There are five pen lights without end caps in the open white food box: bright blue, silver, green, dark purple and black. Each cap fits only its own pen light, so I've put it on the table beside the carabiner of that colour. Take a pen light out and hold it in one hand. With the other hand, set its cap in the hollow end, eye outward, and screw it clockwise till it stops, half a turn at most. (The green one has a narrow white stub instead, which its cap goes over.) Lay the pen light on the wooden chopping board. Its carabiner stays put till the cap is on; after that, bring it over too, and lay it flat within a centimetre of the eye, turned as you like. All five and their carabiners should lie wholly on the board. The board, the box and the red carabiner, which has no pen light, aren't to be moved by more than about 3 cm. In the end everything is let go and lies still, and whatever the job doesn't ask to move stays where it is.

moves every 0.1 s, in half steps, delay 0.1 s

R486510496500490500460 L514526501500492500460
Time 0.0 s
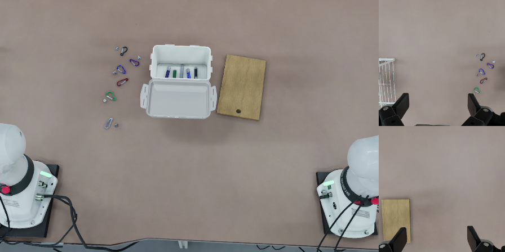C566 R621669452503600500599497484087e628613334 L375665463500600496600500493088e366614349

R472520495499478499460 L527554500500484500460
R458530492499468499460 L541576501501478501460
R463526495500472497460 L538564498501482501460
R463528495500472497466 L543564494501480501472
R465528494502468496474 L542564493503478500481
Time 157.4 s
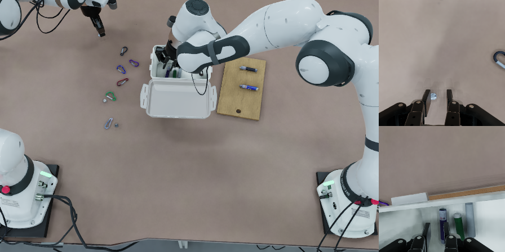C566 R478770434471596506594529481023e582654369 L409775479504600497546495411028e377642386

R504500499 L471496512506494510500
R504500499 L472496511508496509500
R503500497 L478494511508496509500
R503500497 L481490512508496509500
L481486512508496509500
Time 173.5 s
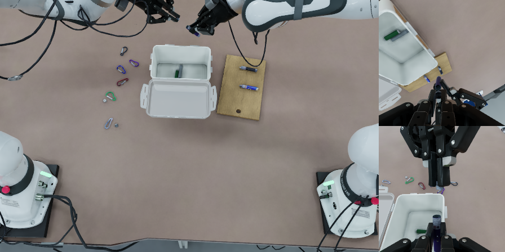C566 R500727444429571501502500600013e638646382 L490716445571571499536465587012e383620357

L522516491476478500490
L518520500480482502490
L515524505480480502490
L518528508479478503490
L519528510480480502490
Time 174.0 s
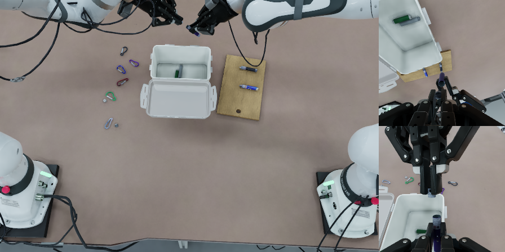C566 R500727444429571501502500600013e638646381 L493716442571570498525477594012e384620357

L521528508476476503490
L522526510470472502490
L519522512477476501490
L519518515484484500490
L517514517492490499490
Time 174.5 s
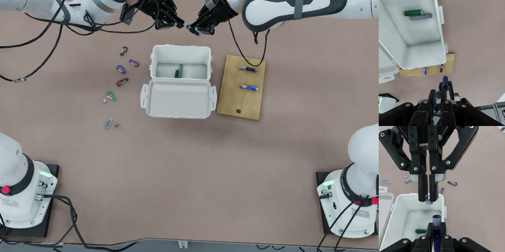C566 R500727444429571501502500600013e638646381 L494719441570571498514489598012e385620358

L515512516494494500490
L515512516496494501490
L515512516496496501490
L516510515
L513508512
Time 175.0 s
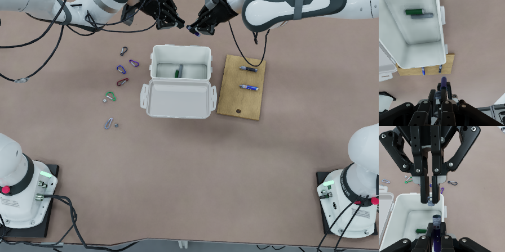C566 R500727444429571501502500600013e638646381 L495720442571571498512491599012e386621358

L508506509
L501502504
hold
L496498496
L496496496
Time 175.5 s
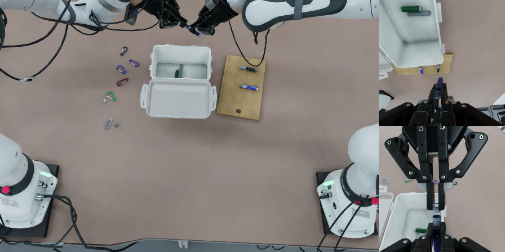C566 R501727444430571501502500600013e638645381 L496721444571570498511492599012e387623360

L496496496
L496496496
L496498496
L496498496
L496498496
L498496494
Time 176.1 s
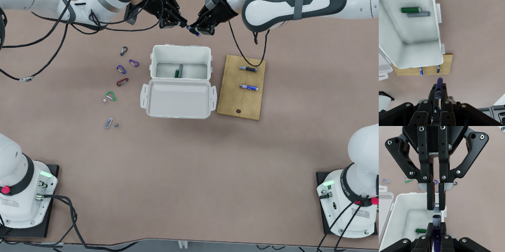C566 R500727444430571501502500600013e637645381 L496721444570571498512491599012e387622360

L496496496
L496498496
L498498494
L498502494
L496502493
L496502493
L496504493
L498506494
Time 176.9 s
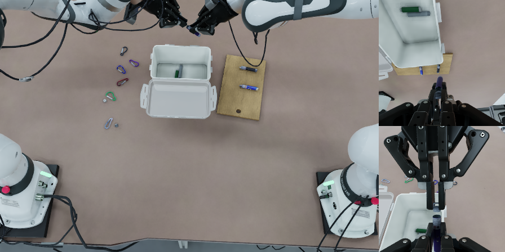C566 R500727444430571501502500600013e637645381 L496720444570571498512491599012e387622360

L504510496
L509514498
L514516498
L520520498
L524524500
L530528500
R498498504 L531530502
R498496504 L533530501
